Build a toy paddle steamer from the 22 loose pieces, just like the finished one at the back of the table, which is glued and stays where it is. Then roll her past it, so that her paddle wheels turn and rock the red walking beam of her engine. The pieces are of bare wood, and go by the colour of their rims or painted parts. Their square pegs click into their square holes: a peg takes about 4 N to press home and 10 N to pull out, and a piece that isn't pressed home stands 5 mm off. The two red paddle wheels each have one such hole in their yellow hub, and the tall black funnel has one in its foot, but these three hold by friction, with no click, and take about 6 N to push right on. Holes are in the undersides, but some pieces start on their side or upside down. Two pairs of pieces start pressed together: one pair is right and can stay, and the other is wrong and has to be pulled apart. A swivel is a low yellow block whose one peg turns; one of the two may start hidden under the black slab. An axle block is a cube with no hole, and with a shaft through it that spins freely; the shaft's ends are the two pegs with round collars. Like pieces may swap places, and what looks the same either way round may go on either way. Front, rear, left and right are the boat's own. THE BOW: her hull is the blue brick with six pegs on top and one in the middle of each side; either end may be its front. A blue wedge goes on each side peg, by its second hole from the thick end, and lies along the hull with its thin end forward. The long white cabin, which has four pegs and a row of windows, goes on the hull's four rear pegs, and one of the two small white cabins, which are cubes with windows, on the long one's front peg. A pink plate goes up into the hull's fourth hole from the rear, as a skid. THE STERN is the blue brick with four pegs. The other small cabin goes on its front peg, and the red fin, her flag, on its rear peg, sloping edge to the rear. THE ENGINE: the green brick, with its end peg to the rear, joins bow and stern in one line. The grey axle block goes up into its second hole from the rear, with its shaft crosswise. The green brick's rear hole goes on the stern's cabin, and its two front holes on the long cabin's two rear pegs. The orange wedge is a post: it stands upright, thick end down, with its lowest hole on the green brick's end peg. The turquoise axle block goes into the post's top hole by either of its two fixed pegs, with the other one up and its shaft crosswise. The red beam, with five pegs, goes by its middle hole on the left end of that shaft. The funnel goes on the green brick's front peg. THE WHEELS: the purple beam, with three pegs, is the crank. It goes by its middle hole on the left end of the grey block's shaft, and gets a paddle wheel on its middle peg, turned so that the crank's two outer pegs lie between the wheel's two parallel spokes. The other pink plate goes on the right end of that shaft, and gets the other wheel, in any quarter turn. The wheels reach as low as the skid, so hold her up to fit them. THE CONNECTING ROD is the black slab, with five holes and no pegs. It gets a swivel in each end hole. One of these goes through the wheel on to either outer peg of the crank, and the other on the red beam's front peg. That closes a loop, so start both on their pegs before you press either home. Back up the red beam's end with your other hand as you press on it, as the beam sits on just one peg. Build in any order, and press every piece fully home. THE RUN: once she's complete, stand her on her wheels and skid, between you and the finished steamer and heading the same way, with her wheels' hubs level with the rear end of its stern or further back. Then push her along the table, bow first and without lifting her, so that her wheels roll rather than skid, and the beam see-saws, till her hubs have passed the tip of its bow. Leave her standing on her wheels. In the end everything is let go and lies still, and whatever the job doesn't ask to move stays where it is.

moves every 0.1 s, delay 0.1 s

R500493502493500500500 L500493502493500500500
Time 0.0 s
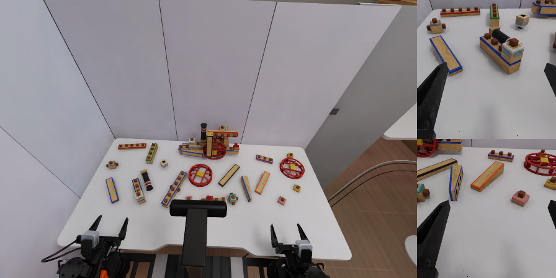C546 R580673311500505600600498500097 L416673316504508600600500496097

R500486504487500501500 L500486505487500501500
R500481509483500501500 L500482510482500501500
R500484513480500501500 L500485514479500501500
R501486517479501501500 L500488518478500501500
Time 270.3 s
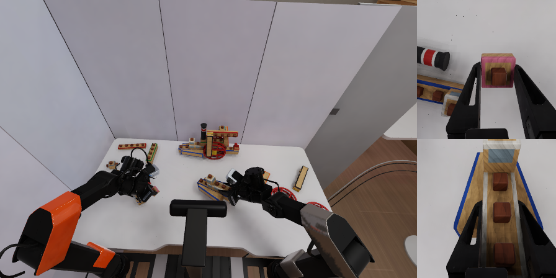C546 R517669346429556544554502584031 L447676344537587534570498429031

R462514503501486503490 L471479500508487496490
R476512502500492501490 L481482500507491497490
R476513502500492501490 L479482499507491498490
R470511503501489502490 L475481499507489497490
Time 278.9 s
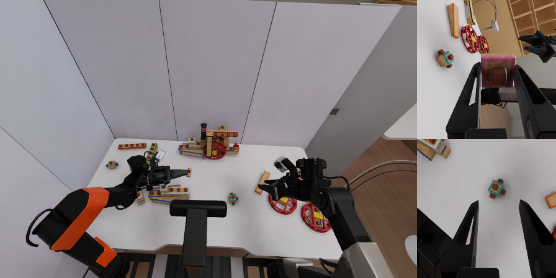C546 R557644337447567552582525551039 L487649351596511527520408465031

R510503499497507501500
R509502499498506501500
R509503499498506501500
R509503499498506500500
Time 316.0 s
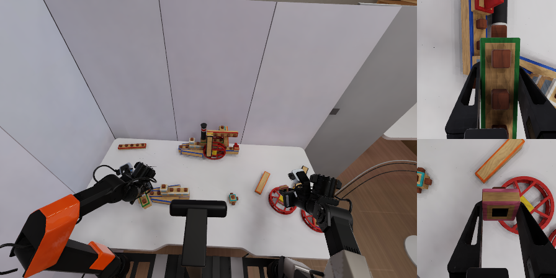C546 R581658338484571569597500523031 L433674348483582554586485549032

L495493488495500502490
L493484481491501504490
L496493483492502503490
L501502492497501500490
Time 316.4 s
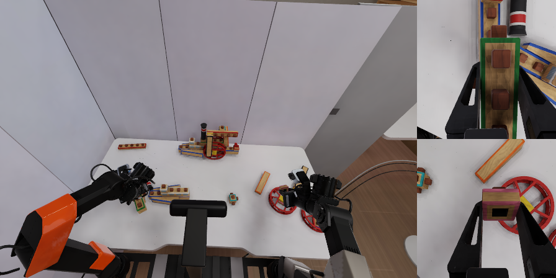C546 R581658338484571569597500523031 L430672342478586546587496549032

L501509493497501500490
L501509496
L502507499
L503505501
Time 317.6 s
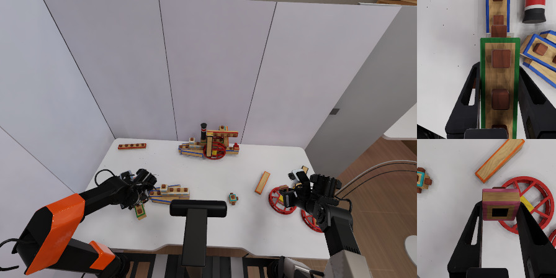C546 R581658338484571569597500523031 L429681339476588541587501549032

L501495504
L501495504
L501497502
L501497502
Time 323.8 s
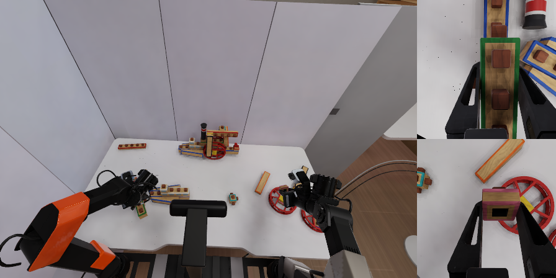C546 R581658338484571569597500523031 L429683340474587542587501550032

L498501499
L498501499
L498501499
hold
hold
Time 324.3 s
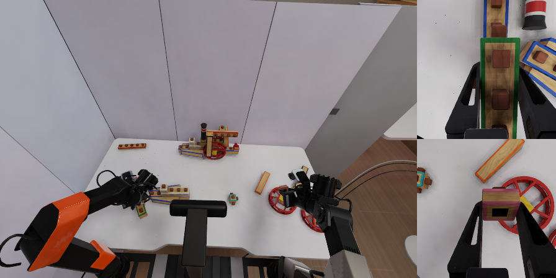C546 R581658338484571569597500523031 L428683341474587542586501551032

hold
L499503498
L499505496498500501490
L499507495
L500509494496501501490
L500510493495501501490
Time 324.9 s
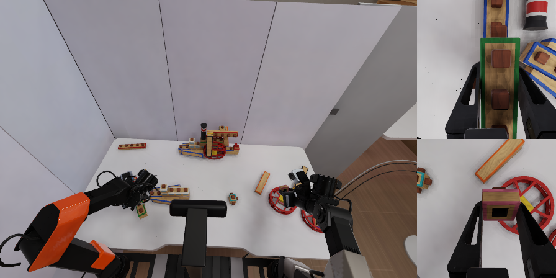C546 R581658338484571569597500523031 L428684341474587543586501551032

L500511492495501500490
L500512492495501501490
L500514490494501501490
L500514491493501501490
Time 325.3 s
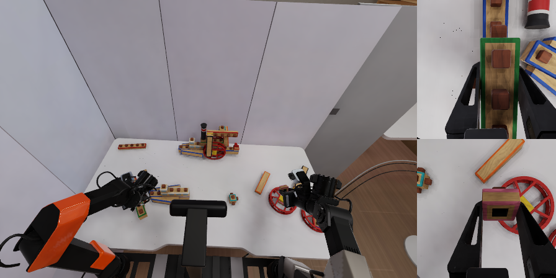C546 R581658338484571569597500523031 L428684340474587543586501550032

L500514491493501501490
L500513491493501501490
L500514491493501501490
L500514491493501501490
L501513491493501501490
L501509494495501501490
L501505497497500501490
L501500500498500501490
L501496502500500501490
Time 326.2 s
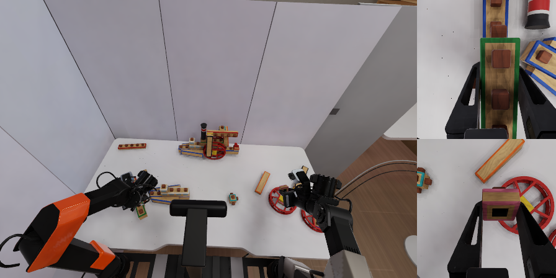C546 R581658338484571569597500523031 L428684340474587542586501551032

L501497502
L501498501
L501498500
L501498500
L501498500
L501498501
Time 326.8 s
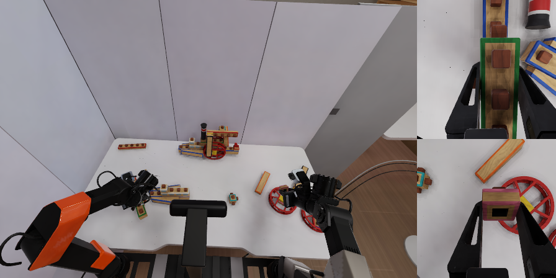C546 R581658338484571569597500523031 L428684340473587542586502551032

L501499501
L501499501
L501499501
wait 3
L501499501500500500522
L501499500500500500522
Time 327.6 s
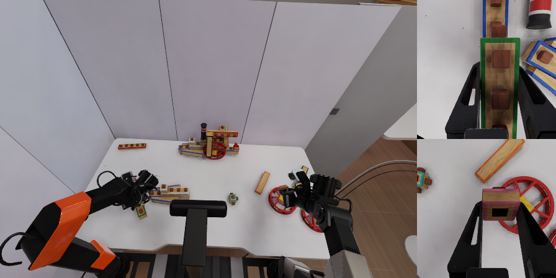C546 R581658338484571569597500523031 L428684340473587541586502551033

L501500500500500500519
hold
hold
hold
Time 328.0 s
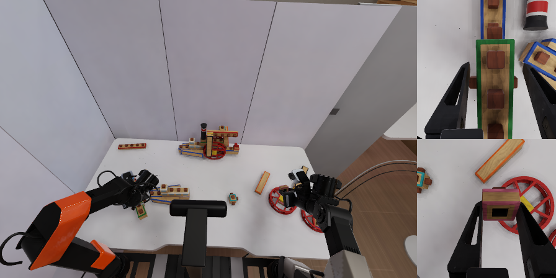C546 R581658338484571569597500523031 L428684341473587542586502551053

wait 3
L503490495
L506480491
L508465487498501497500
L508457482496502494500
L511466478494501491506
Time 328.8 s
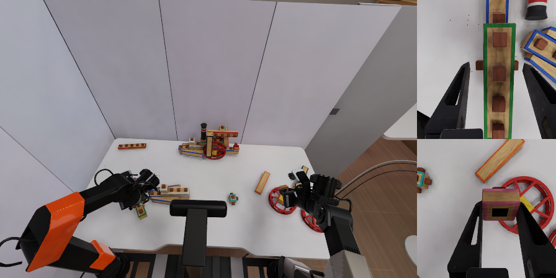C546 R581658338484571569597500523031 L430673334475589537586503551053

L513481477493500491506
L512490479492500494500
L509494486494500496500
L508502492496501497500
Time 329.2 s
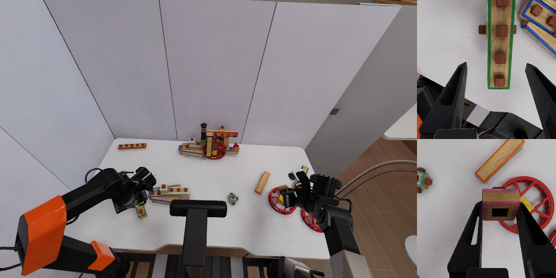C546 R581658338484571569597500523031 L434668327483594529586499552058

L507508495497500498500
L506510495
L505508497
L505507497498501499500
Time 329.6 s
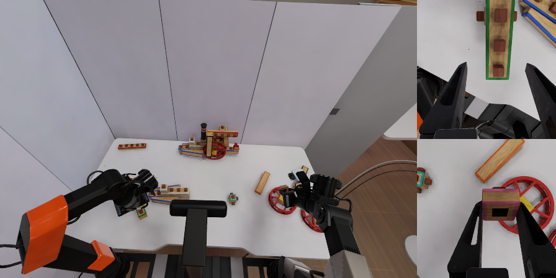C546 R581658338484571569597500523031 L436670324485596525585500552058

L505507497
L504507497498500499500
L504507497
L503504499
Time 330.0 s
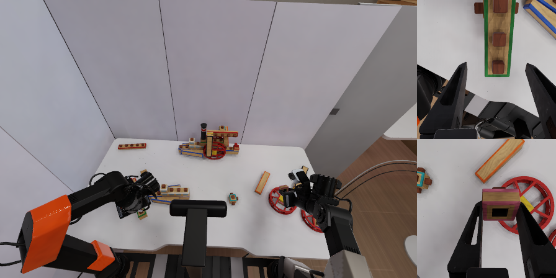C546 R581658338484571569597500523031 L437672323486596523586500552058

L502502500
hold
hold
hold
hold
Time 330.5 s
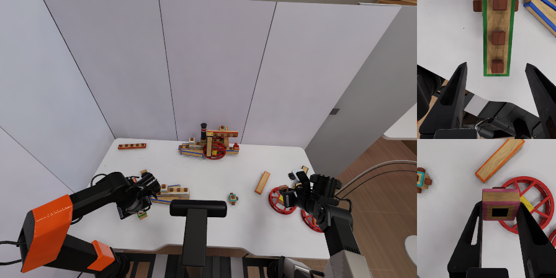C546 R581658338484571569597500523031 L438673323486596523586500552058

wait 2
L499510502
L498517504500499499500
L496518504
L496510503
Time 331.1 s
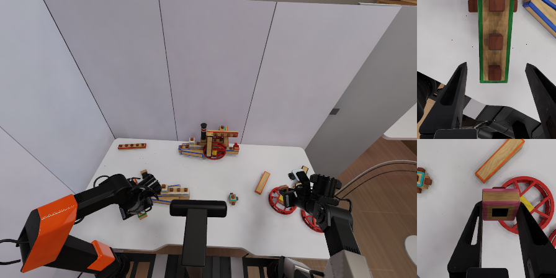C546 R581658338484571569597500523031 L438677324487596523585499552058

L497508502
L498508503
L497509502
L497508502
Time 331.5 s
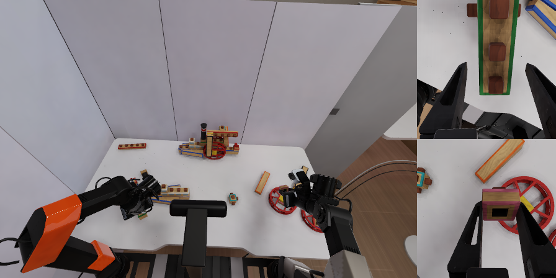C546 R581658338484571569597500523031 L438681325487596523585498552058

L497508502
L498505502
L498505501
L498506502
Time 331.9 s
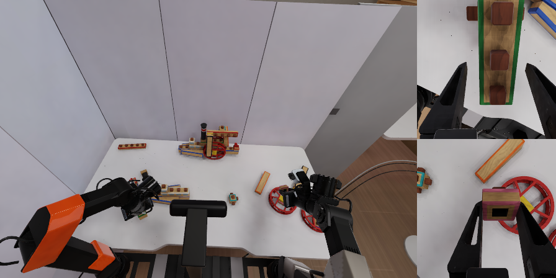C546 R581658338484571569597500523031 L437684325487596523585498552058

L498504501499499500460
L498501501499499500460
L499500501500500500460
L499500501500500501469
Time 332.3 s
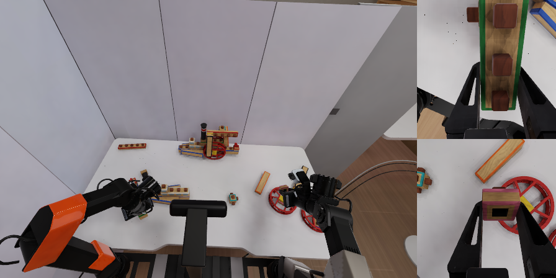C546 R581658338484571569597500523031 L437685325488597522585499553032

L499500501500500501469
L499500501500500500469
hold
hold
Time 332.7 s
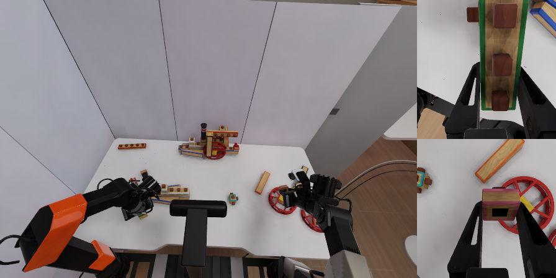C546 R581658338484571569597500523031 L437685325488597522585499552032

hold
hold
L499487500
L498475500501499499490
L490462499504494494490
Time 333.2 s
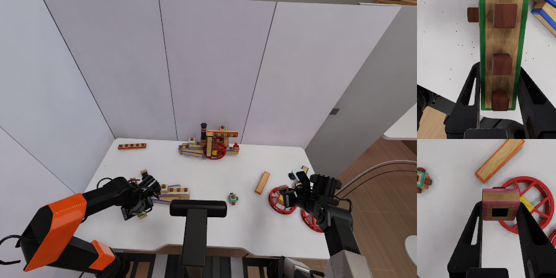C546 R581658338484571569597500523031 L436681325487597521585500553032

L482455496507490489490
L474449489510490486490
L472447484514491485490
L476453475513501490490
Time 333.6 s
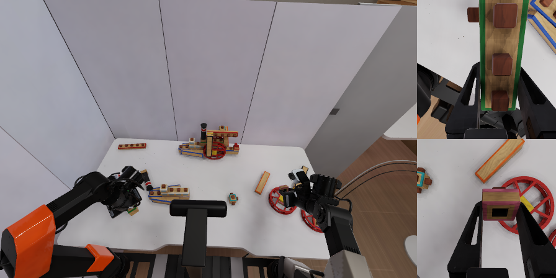C546 R581658338484571569597500523031 L430668323497597525579487560032

L480460468511511496490
L486474470507516501490
L487484476506517505490
L488490482506517508490
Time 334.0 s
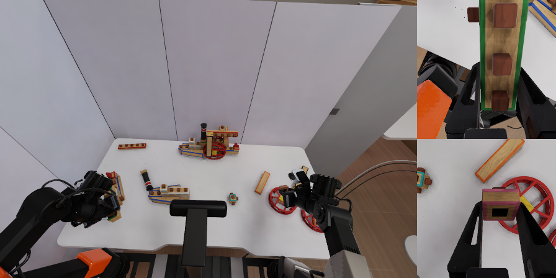C546 R581658338484571569597500523031 L423656313504594534586480546032

L489491486507517508490
L489489489509517508490
L487486491511516509490
L492472500514514504490
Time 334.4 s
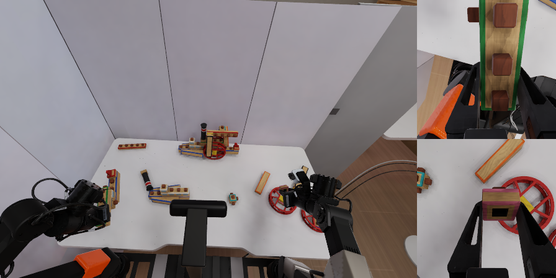C546 R581658338484571569597500523031 L418653308499591540596490526032

L498477503510509500490
L501488503506503498490
L500498500
hold
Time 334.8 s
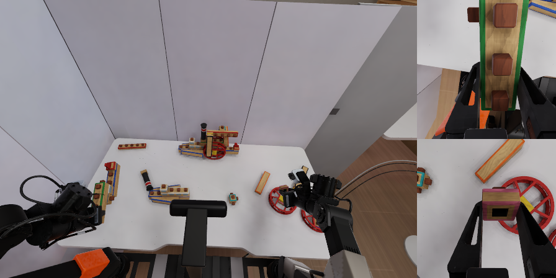C546 R581658338484571569597500523031 L417647309501587549598490515032

hold
hold
hold
hold
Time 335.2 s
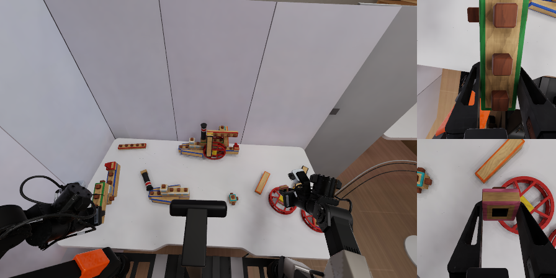C546 R581658338484571569597500523031 L416647308502587550598490515032

hold
L509482515504503496490
L518468526506505494490
L513473526505501494490
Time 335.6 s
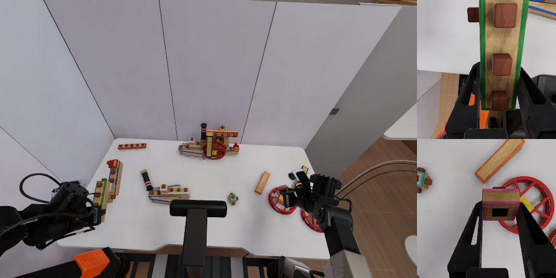C546 R581658338484571569597500523031 L419643310508585552599487507032

L508483529502500497490
L511485533501503498490
L517485537500507498490
L513492526498506499490
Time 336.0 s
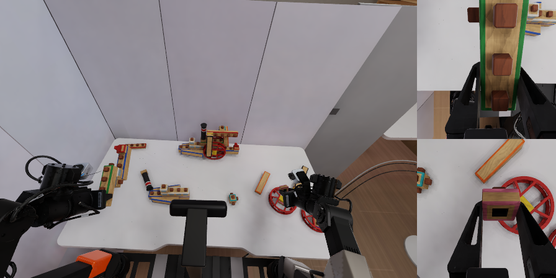C546 R581658338484571569597500523031 L424635320515582556598482500032

L515500526497509501490
L520503528496514502490
L519502526496513501490
L520508528495514502490
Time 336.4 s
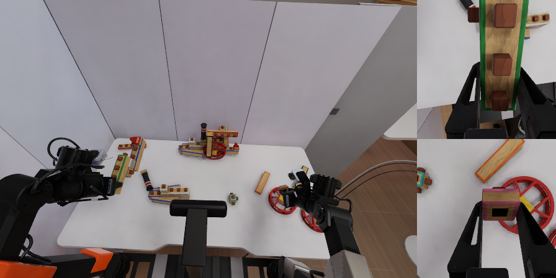C546 R581658338484571569597500523031 L431633330522583551597484484032

L523514527494517504490
L526518527493519505490
L527521526493519506490
L527524523493519506490
